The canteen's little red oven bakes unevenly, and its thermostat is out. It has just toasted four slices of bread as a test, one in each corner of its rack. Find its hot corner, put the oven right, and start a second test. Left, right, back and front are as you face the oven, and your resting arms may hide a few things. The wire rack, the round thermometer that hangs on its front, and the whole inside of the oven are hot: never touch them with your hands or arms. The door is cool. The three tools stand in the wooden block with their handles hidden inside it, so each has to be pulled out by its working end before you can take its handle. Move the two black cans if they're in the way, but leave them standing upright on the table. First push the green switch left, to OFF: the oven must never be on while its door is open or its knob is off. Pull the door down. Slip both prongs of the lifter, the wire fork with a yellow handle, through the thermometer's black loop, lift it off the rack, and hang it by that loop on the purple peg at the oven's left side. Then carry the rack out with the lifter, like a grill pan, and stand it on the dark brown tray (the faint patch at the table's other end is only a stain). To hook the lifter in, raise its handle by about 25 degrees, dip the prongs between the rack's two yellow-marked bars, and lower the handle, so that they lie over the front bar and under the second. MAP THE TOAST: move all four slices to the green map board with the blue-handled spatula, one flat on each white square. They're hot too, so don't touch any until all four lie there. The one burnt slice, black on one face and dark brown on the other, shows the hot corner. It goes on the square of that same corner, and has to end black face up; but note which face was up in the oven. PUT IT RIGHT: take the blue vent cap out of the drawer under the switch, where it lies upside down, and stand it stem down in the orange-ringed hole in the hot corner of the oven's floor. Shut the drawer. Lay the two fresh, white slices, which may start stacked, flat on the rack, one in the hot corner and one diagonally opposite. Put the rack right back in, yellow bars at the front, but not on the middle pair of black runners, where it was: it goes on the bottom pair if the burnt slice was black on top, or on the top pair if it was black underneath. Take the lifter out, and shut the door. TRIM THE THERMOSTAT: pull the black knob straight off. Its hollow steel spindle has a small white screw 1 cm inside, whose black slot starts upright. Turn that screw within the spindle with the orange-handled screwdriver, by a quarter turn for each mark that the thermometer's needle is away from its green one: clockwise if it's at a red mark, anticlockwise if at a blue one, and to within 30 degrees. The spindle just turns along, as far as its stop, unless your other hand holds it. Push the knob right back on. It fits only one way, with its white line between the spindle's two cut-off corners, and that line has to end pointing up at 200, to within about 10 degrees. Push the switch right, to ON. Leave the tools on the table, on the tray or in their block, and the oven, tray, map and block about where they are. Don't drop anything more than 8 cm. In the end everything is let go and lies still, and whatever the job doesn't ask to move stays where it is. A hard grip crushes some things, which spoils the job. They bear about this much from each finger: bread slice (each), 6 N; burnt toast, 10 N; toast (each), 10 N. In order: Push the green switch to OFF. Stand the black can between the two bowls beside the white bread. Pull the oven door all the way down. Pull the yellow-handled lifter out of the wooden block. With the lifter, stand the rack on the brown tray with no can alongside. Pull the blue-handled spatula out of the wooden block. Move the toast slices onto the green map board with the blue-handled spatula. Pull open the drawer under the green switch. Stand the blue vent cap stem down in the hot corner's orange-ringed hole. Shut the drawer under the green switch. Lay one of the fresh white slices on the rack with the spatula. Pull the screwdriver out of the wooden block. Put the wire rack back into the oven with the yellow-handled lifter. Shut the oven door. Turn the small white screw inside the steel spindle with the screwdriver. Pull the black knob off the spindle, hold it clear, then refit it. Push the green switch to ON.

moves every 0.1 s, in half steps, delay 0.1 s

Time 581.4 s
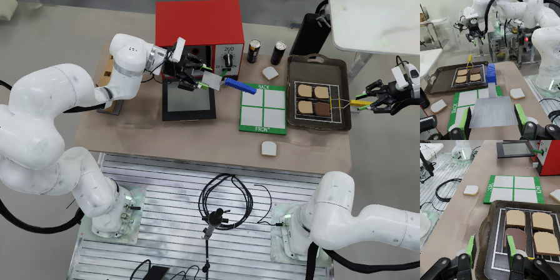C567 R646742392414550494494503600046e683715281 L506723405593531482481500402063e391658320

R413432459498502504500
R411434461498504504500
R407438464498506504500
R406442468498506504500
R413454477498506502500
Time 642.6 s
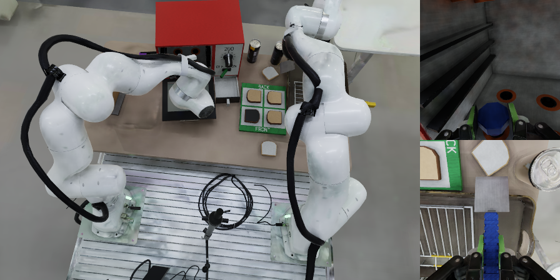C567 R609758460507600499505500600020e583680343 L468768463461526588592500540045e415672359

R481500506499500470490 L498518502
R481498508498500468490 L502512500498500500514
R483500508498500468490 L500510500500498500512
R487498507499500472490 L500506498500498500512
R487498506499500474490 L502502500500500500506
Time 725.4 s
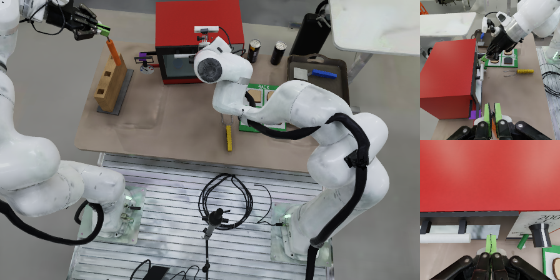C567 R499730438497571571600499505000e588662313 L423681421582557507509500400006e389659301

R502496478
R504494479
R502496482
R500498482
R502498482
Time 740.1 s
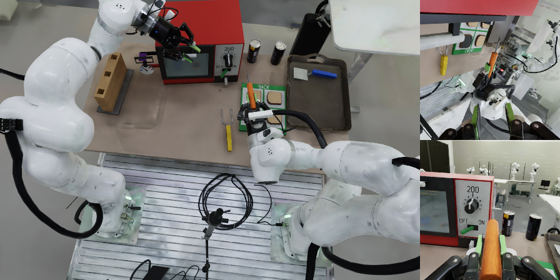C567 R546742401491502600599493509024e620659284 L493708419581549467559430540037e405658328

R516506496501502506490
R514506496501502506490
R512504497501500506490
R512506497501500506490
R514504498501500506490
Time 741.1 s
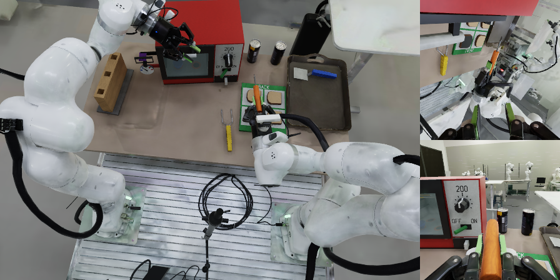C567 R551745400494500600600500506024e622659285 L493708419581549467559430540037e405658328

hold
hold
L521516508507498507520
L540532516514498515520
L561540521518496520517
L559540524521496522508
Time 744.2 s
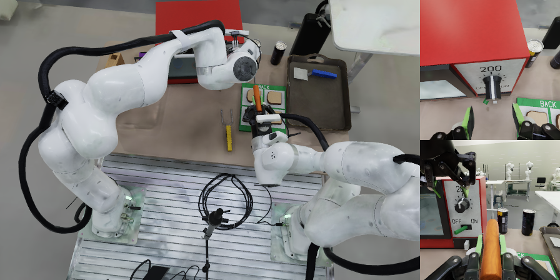C567 R551744400494500600600500506024e622659285 L525734433495577564600500507057e425663334

hold
L504502496
L502502496
hold
hold
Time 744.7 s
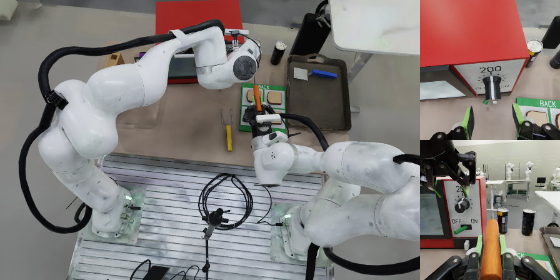C567 R551744400494500600600500506024e622659285 L525735433496577564600500507057e425663335

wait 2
L500520516
L499538530
L501536530
L503524524
L500514518
L498522522
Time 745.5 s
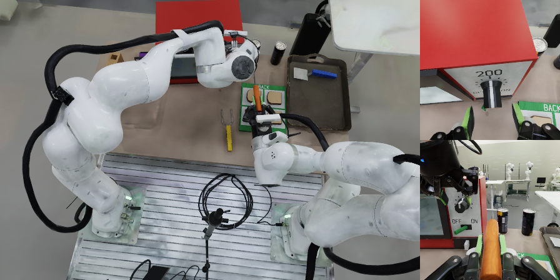C567 R551744400494500600600500506024e622659285 L525742438496577564600500507057e427665338

L502522520
L502512516
L501508512
L502512514
L502512514
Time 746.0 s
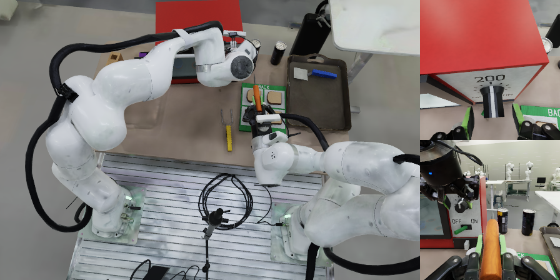C567 R551744400494500600600500506024e622659285 L525746442496577563600500506057e428666341

L501510512
L501508510
L501506508502500500460
L501502506502500500460
L500500504502500500460
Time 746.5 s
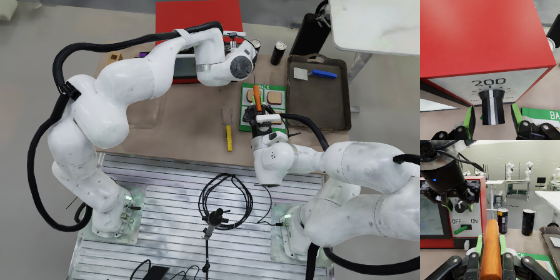C567 R551744400494500600600500506024e622659285 L525748444496577564600500506044e429667342

L500500502502500500460
L500500502502500500467
L500500502500500500470
L500500500500500500470
L500500500500500500470
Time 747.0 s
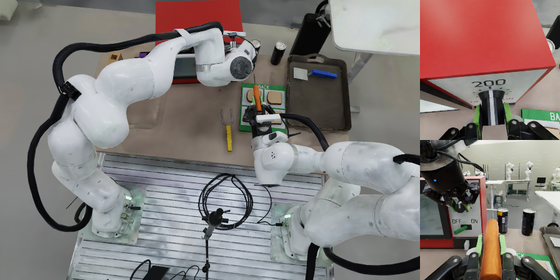C567 R551744400494500600600500506024e622659285 L525748444496577564600500506031e429667341

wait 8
L501500490
L502500480
L501500472
L503500470
L502498460
L502498449
L487472451
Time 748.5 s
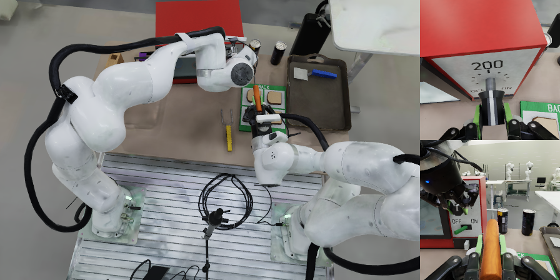C567 R551744400494500600600500506024e622659285 L526748435496577564600500506031e426665337

L470448463
L451420477496498500490
L447416478
L445412480496500500490
L445414480496500498490
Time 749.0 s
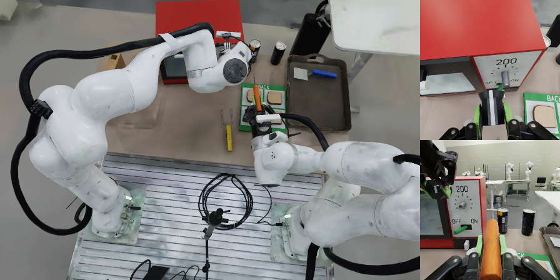C567 R551744400494500600600500506024e622659285 L515729428496577563600500507031e418660326

L456434481
L466450488
L485482494
L496496496
L500504498
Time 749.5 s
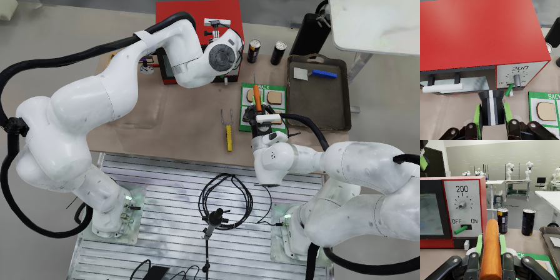C567 R551744400494500600600500506024e622659285 L508718426496578562600499507031e411658318

hold
hold
hold
R483502508498502498490
R466502518
R443502526500506496490
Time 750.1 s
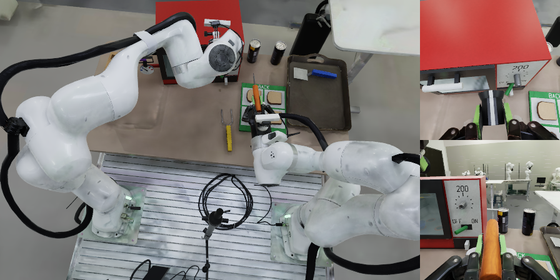C567 R548745402495501600600500505024e618659288 L509718426496578562600500507031e411658318

R437502529500508496490
R446504522500508498490
R458502517
R469500509500500498490
R466500506
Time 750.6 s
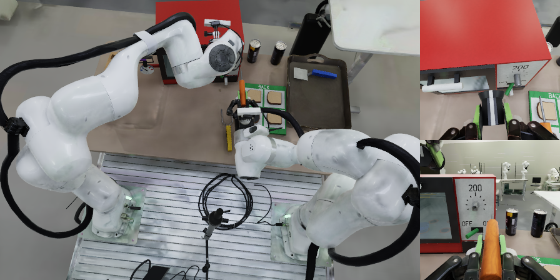C567 R535745407498501600600498502024e605658296 L508718426496578562600500507031e411658318

R470500505
R476502505
R488500501
R492498503502498502490
R490496503
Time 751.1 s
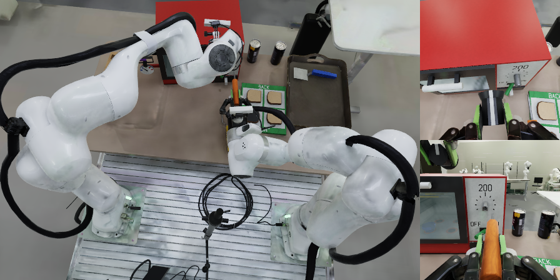C567 R530746408497501600600498503024e600658298 L508718426496578562600499507031e411658318

R486496504500494502490
R486496504500494502490
R488496503500494504490
R492496503
R496498502
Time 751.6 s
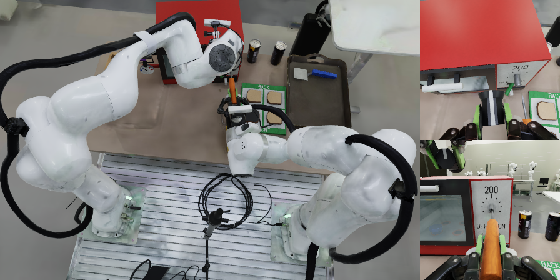C567 R527745409493500600600500507024e600658299 L508718426496578562600499507031e411658318

hold
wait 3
R497502510
R492506521500502500490
R493506525
R494504523
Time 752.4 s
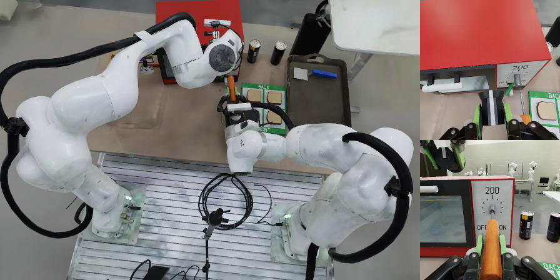C567 R526746413494500600600500506024e598658300 L508718426496578562600499507031e411658318

R500500518
R500500518
R497500512
R497500512
R500500514
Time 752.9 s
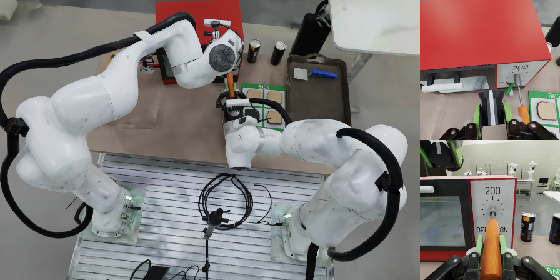C567 R525745416494500600600500506024e596659302 L508718426496578562600499507031e411658318

R500502514
R499502508
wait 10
R500498504
R500498504
R500496504
R501494506
R501494506503500453490
R501494506504500409490
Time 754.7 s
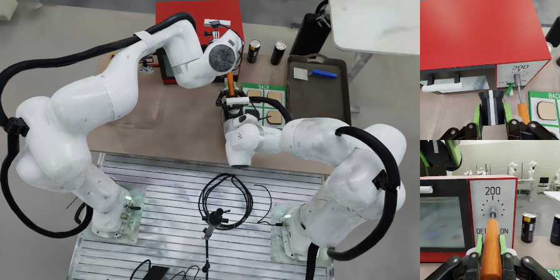C567 R525746418494500600600493506024e595659303 L508718426496578562600499507031e411658318

R500494504506502393490
R498494504506500393490
R498494504506500393490
R496494504507500397490
R494494505503500437490
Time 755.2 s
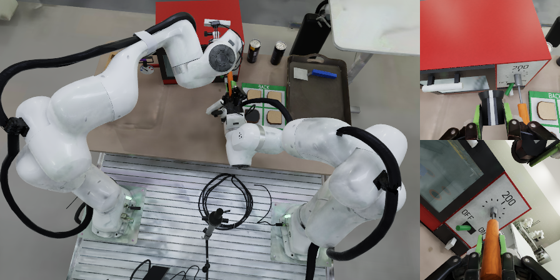C567 R526746418494500600544410503024e595659302 L508718426496578562600500507031e411658318

R494494505503500435490
R494496505504500407490
R496496504504500393490
R496496504504500393490
R496498504504500393490
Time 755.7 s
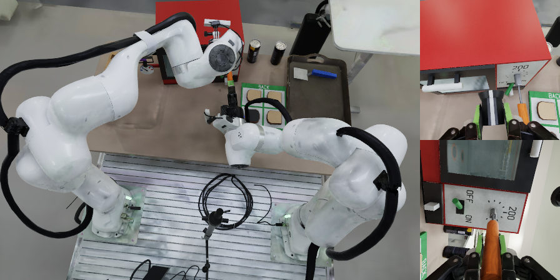C567 R525745418494500600467406498024e595659302 L508718426496578562600500507031e411658318

R498498504505500397490
R499498506503500435490
R501498506503500435490
R501498506506500407490
R501496506507502395490
